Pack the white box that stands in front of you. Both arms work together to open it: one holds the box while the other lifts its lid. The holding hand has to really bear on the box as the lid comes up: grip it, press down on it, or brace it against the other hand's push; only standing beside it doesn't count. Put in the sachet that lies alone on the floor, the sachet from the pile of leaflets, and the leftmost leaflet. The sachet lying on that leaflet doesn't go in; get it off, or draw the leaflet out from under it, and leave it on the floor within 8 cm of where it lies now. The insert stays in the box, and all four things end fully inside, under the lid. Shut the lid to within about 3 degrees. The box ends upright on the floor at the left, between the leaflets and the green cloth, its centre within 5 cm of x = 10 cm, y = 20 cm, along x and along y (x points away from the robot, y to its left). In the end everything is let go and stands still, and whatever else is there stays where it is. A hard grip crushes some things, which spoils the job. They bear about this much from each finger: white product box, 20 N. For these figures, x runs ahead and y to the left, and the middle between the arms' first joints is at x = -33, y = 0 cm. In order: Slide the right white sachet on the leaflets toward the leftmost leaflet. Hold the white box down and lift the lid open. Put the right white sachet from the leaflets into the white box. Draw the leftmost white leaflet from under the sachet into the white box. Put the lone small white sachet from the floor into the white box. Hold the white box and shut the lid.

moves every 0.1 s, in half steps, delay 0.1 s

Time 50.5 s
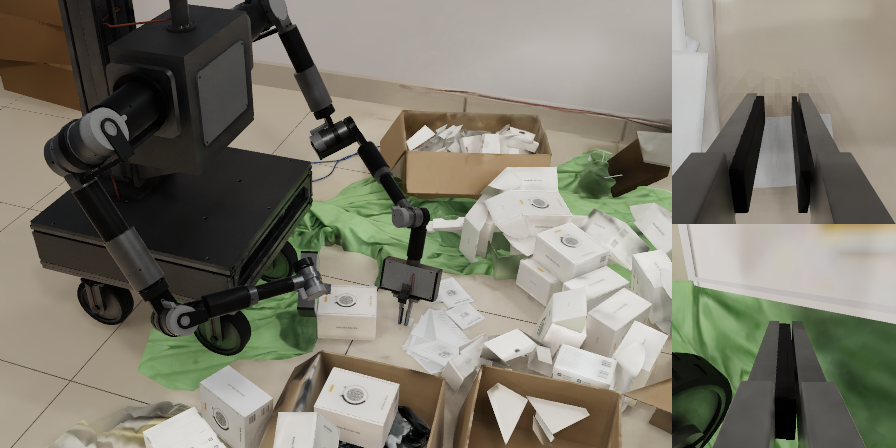C535 R485836650505581559494559420000e413766550 L547850637486593467409502542011e510750732

L499500504
L501500503
hold
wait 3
L499502494512498496500
L494502487523498491500
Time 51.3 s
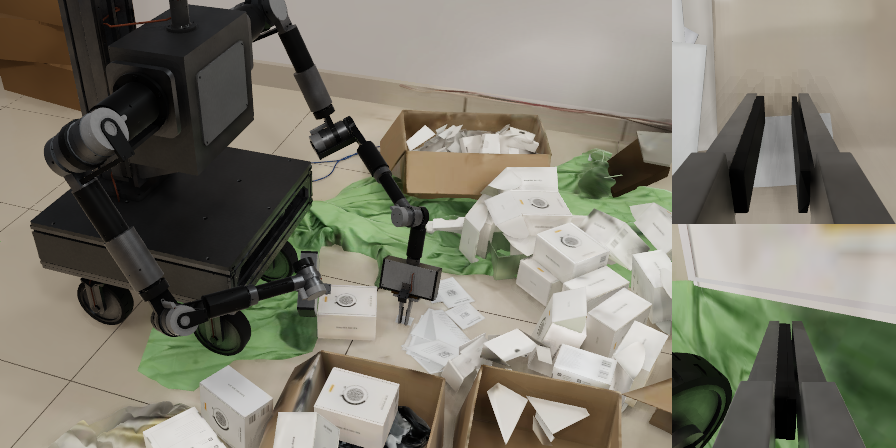C535 R485836650505581559494559420000e413766550 L547850638488595470408501539011e510750731

L495500489522502488500
L498500496520502492500
L503500509513498494500
L506500520511496495500e484512499
L507502526509494497500e482514502
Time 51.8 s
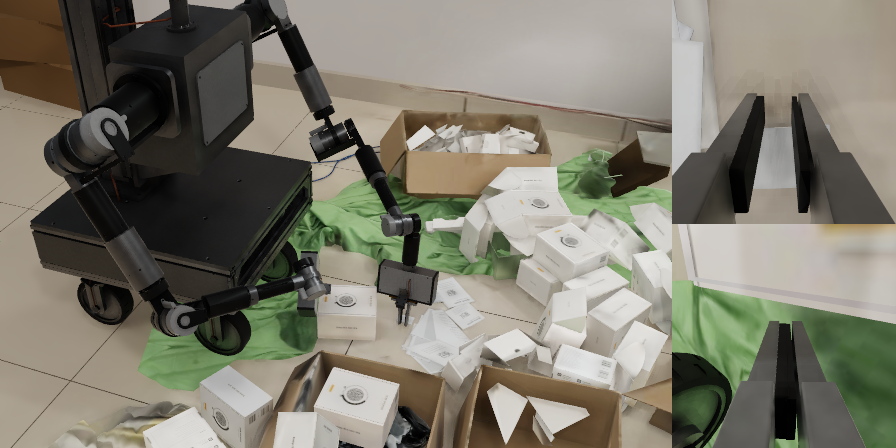C535 R485836650505581559494559420000e413766550 L547850638495599486408501539011e510747723

L503502524506490499500
L502502526507488497500
L503500524507488497500
L503500521506488499500
L503502514503492499500
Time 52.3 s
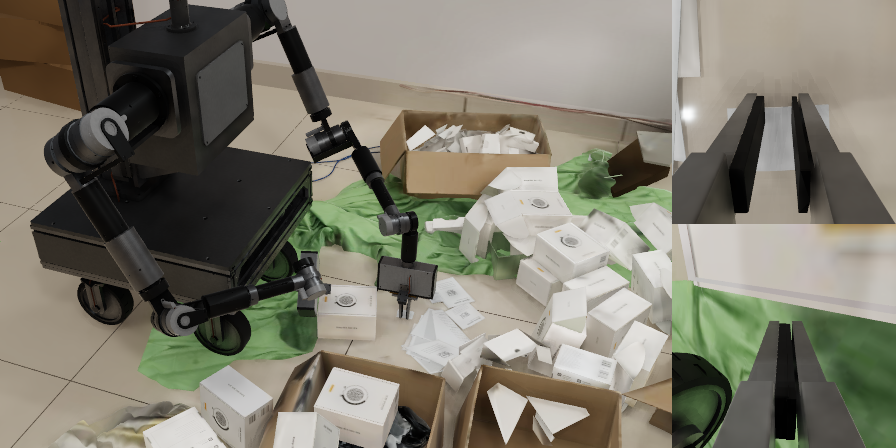C535 R485836650505581559494559420000e413766550 L548850646499600493404501529011e507750726

L501502513500494500500
L499500516501490498500e486514510
L499500516503490499500e485512509
L498502513502492501500
L500500512500492500500
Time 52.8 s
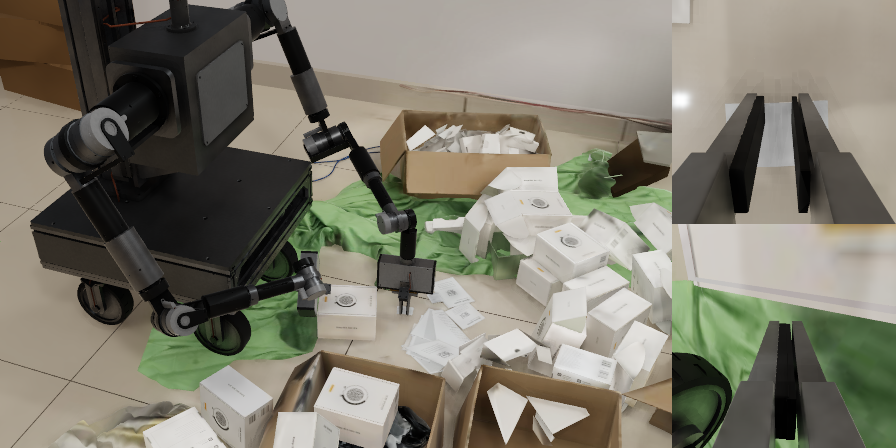C535 R485836650505581559494559420000e413766550 L549850649500600494402501522011e505752728

L500500512500494500500
L501502510500494500500
L502502508
L500500507502496501500
L498500506
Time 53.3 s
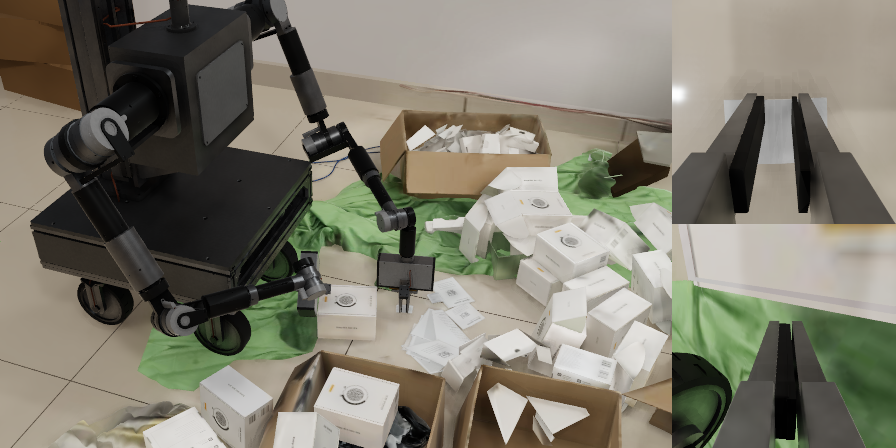C535 R485836650505581559494559420000e413766550 L548850651500600494401501517011e505754731

L499500504500498500500
L500500507500496500500
L500500507
L498500506500498500500
L499500504
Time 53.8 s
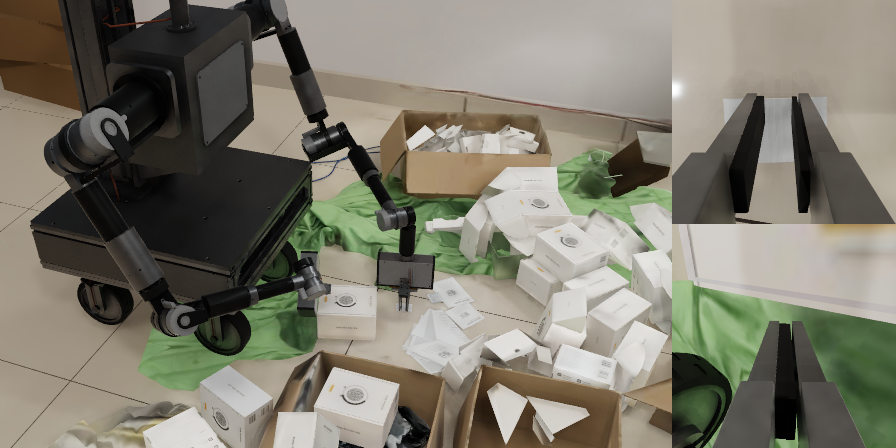C535 R485836650505581559494559420000e413766550 L548850653500600494401501514011e504754732

L499502504500498500500
L498502506500496500500
L498500506
L499500504
L501500506500498500500
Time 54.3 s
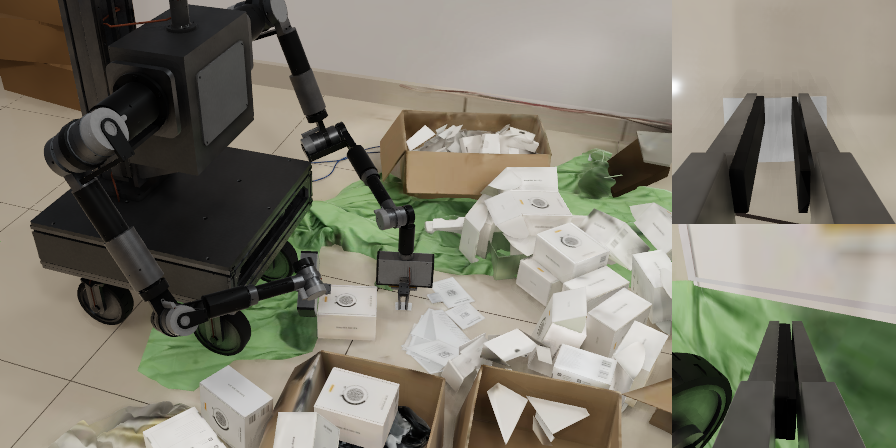C535 R485836650505581559494559420000e413766550 L548850654500600494401501512011e504755733

L501500506
L499500504500496500500
L499500504
L499502504
hold
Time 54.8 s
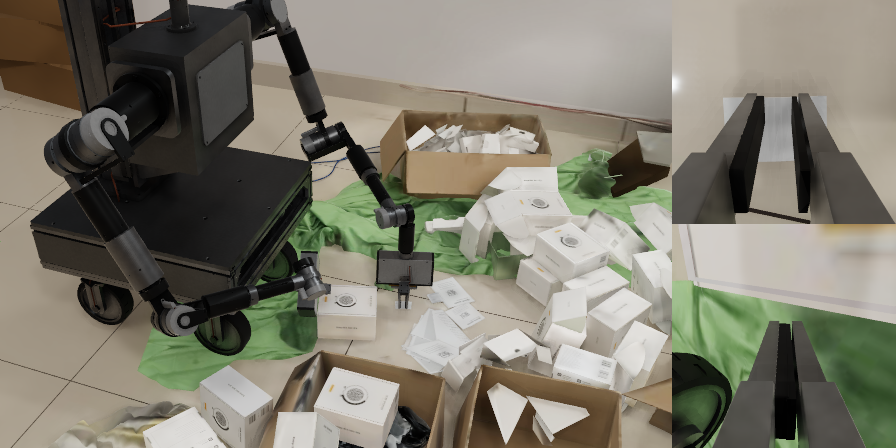C535 R485836650505581559494559420000e413766550 L548850655500600494400501510011e503755735

hold
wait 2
L498478499493500500513
L498456496484500502513
L497456493474500502500
L496462495467502502500
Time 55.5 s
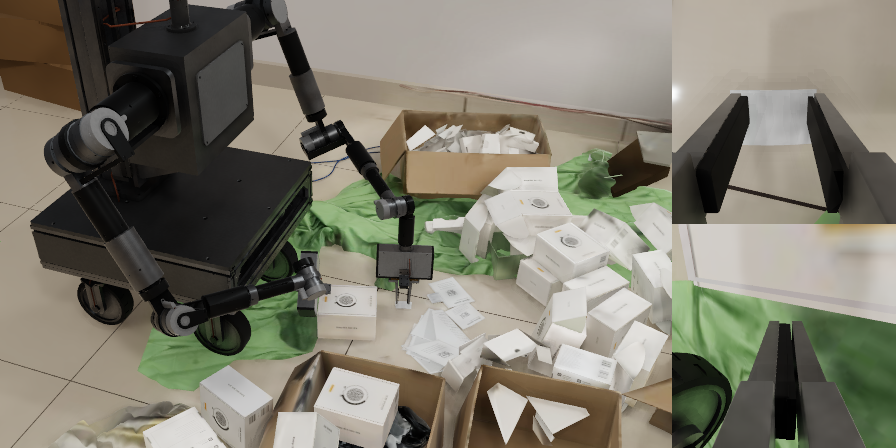C535 R485836650505581559494559420000e413766550 L548845655500599486400501509024e502757741

L495464497466502504500
L495464497466500504500
L493464493466500504500
L491466492466502504500
L497482498480500501500
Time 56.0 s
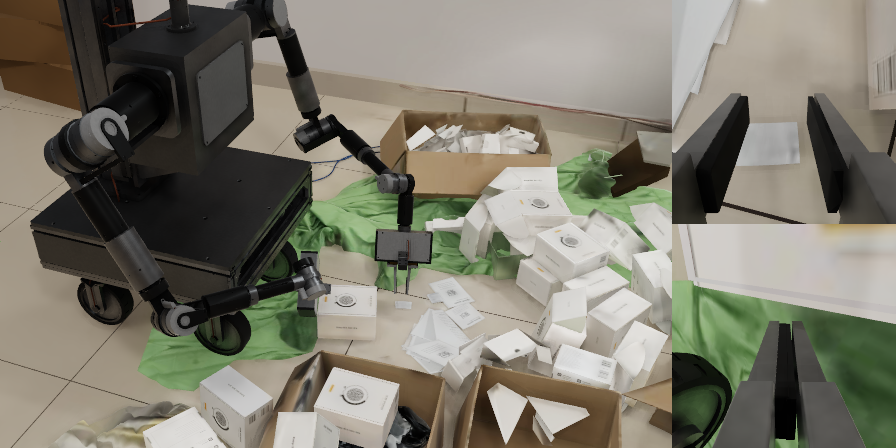C535 R485836650505581559494559420000e413766550 L545833651495587451401500511024e497761758

L499500504
hold
hold
hold
L495500497497502501500e501500503
L486506488486504503500e499500516
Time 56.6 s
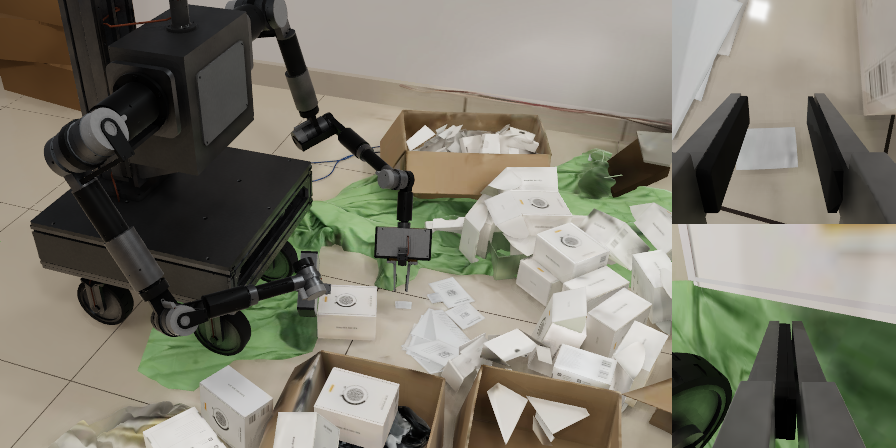C535 R485836650505581559494559420000e413766550 L546833652495586449401501511024e495761762

L481510485475504505500e495498530
L484510492473500504500e492498538
L491508496474498502500e491498535
L496506499484498502500e495498523
L501504503e499498509
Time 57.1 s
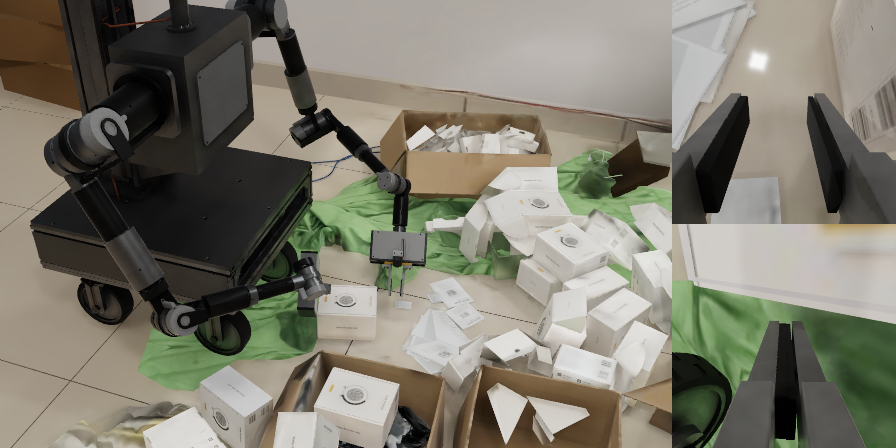C535 R485836650505581559494559420000e413766550 L542835648492572431401500512024e494761768

hold
hold
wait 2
L497500498498502499500e499500502
L489502495493504500500e499500504
L482506491486504503500e499500504
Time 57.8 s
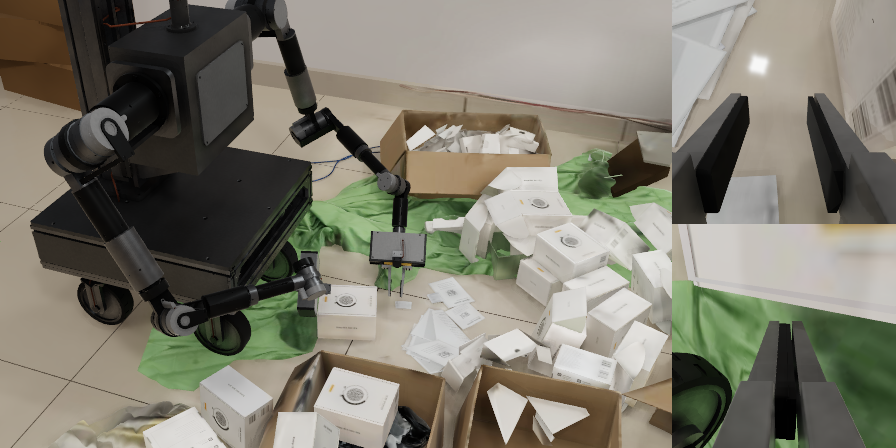C535 R485836650505581559494559420000e413766550 L541834647491569429401501513024e493761769

L482508491482504505500e501498506
L487506491481502504500e501498506
L493504493482498502500e501498506
L497504493484498502500e501498506
L503506499487498501500e502498504
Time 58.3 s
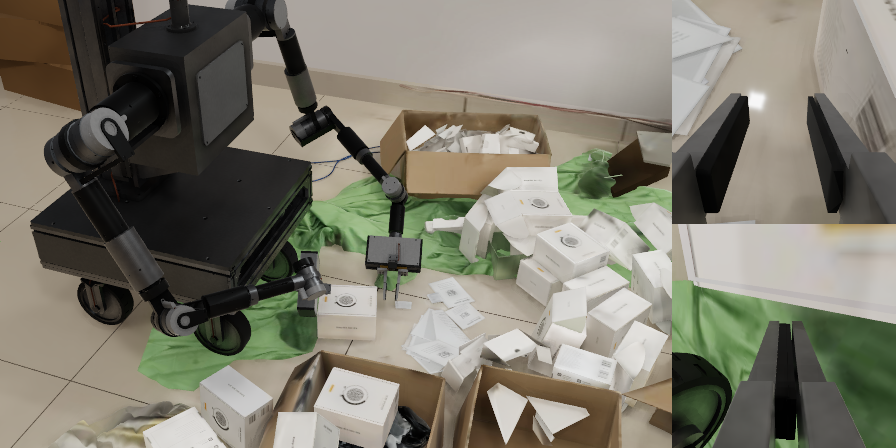C535 R485836650505581559494559420000e413766550 L538836645488556418401501514024e494760771

L504504501493496500500e499500504
Le498500503
hold
hold
hold
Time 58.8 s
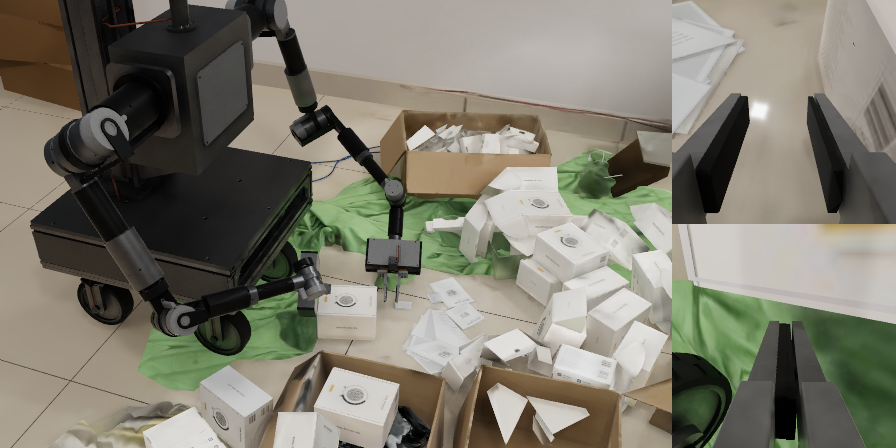C535 R485836650505581559494559420000e413766551 L538836645490553416401501513024e494760771

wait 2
R502500501 L497500501
R504500501 L497500501
R506500499e496504509 L496500499
R504498501e488506518 L494500501
R503498502 L494500501
R503500502 L494500501
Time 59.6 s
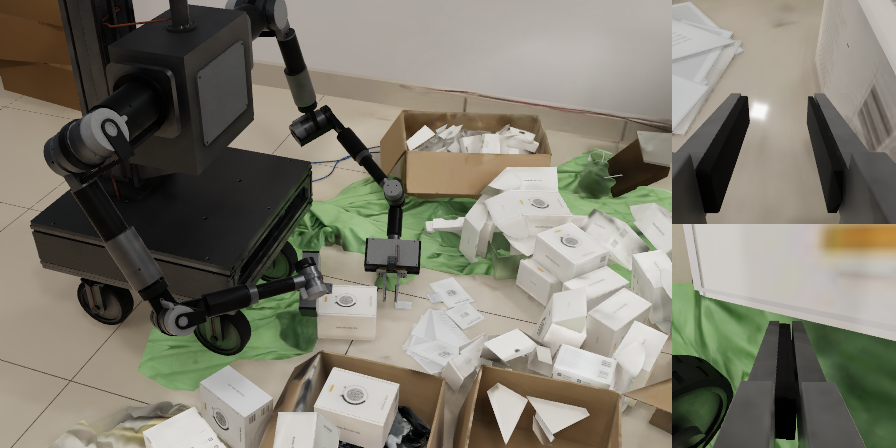C535 R486835650505580559494559420000e412766552 L538836645490553416401501512024e493760772

R504500501 L494500501
R507500500 L493500500
R507500500 L494500498
R504500501 L496500499
R504500501 L494500501
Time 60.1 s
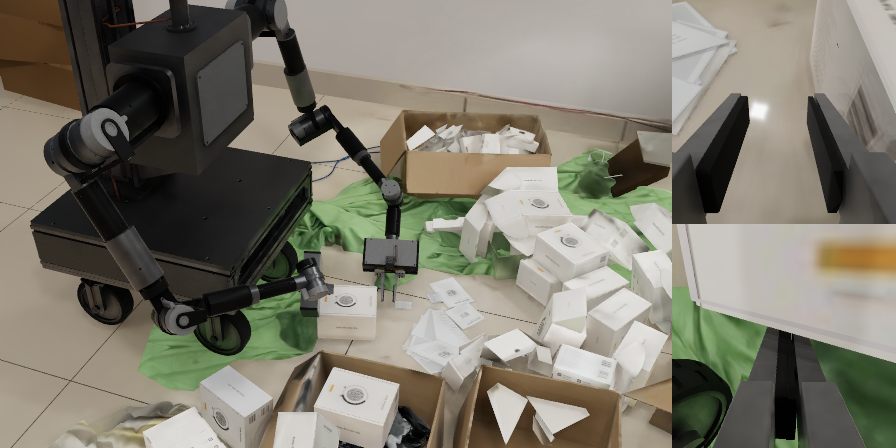C535 R487836650505581559494559420000e412766553 L537836645490553416401501512024e492760772

R506500499 L494500501
R506498499 L494500501
R504498501 L494500501
R506500502e498502511 L493500500
R507500500 L494500498
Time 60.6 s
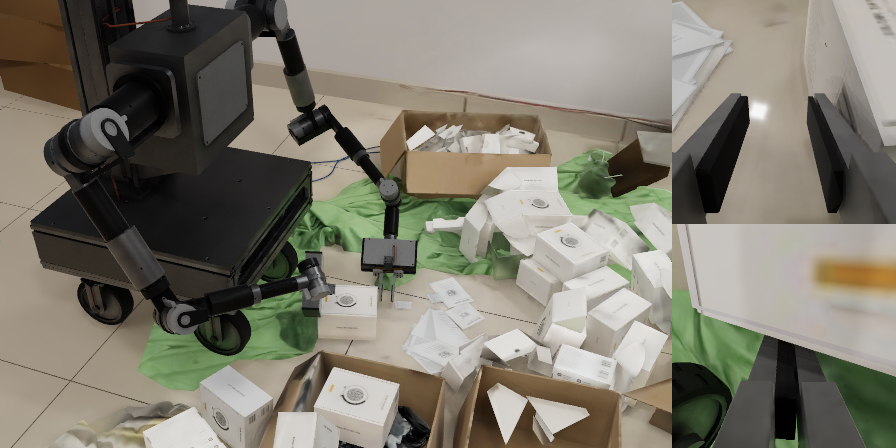C535 R489835650504581559494559420000e413766554 L535836646490553416401501512024e492761773

R506498502 L494500501
R504500501 L494500501
R504500501 L493500500
R504500501 L493500500
R504500501 L493500500
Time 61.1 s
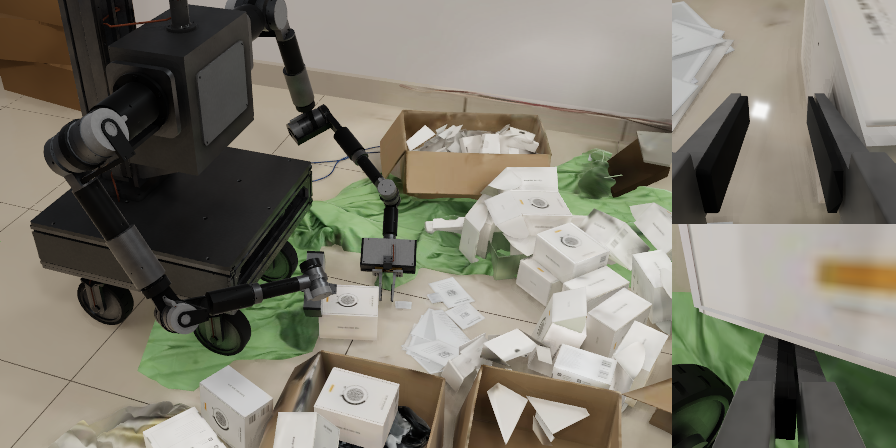C535 R489836651504580559494559420000e413766555 L535836646491553416401502511024e491761774

R500500500 L500500500
R500500500 L500500500
hold
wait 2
R509500497497504501500 L506500492500504500500
R520500494496508499500 L514500483500508500500
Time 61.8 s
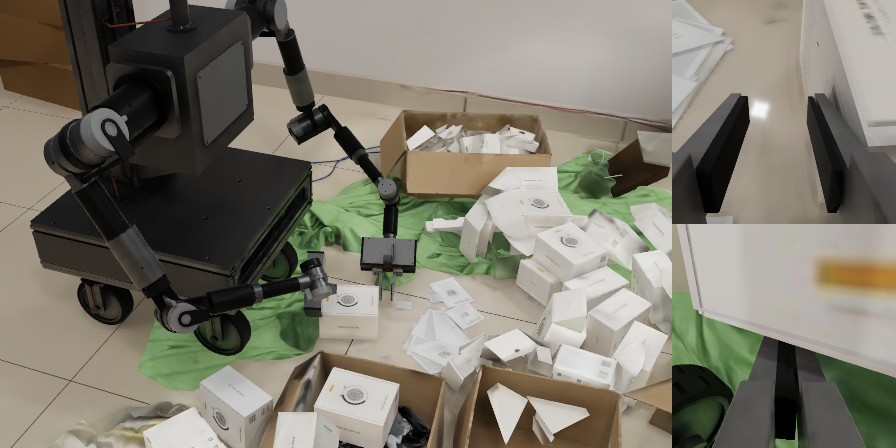C535 R489836650504581559493559419000e414766555 L536836646490554416401502513024e493760772

R524500492496508499500 L520498477500508500500
R522500493497508501500 L518496476500508500500
R522498493497508501500 L516498479498508499500
R519498493496506499500e503500514 L514498483498506499500
R515498495497506501500e501502513 L510498485500504500500
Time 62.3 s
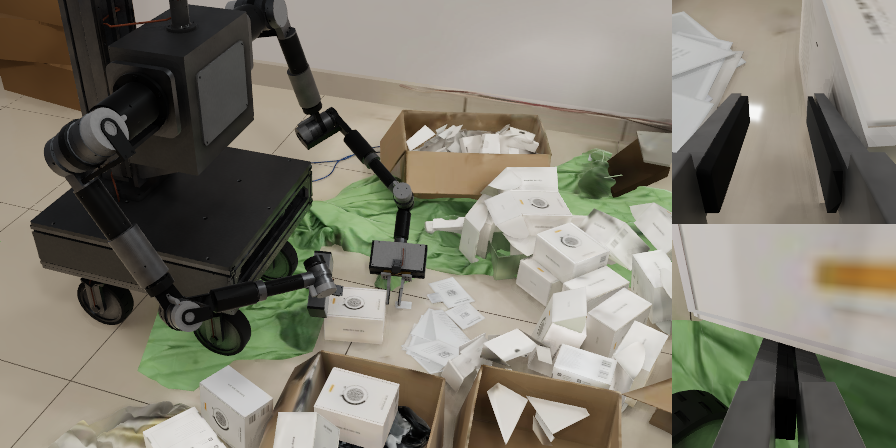C535 R494836648508583555487556418000e416766556 L540836641485553417402502519024e498759765

R513498499499506502500 L509498487500506500500
R512500496497504501500 L509498487
R513500494498504499500 L510498488500504500500
R512500496498504499500 L507500490
R509498497497504501500 L507500490500504500500
